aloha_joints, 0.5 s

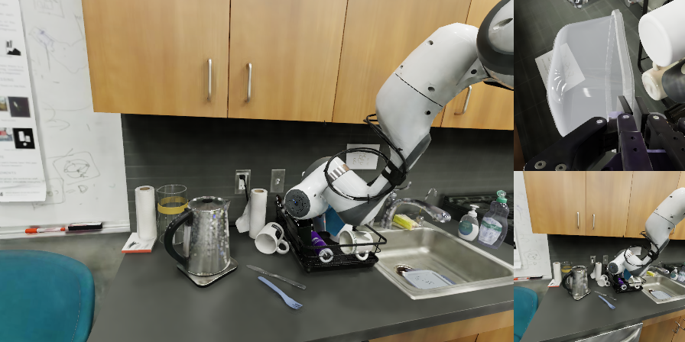R joints -18 15 21 -130 -103 108 80, 592 -177 373, 39 -89 -22, 31 35 -88, 10. Camera 55 516 670, 80 -54 -26, -55 -84 6
[-0.308, 0.265, 0.366, -2.269, -1.796, 1.881, 1.392, 0.11]

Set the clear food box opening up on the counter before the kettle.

[-0.167, 0.240, 0.442, -2.310, -1.624, 1.605, 0.950, 0.00]
